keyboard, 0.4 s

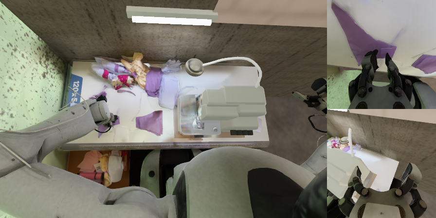R 623 539 234, -43 30 85, 90 2 44, 121. L -233 840 119, 0 100 0, 95 0 30, 18. Camera 864, 7 97 22, 100 -7 0

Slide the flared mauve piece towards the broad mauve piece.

L> a2 f2 z2
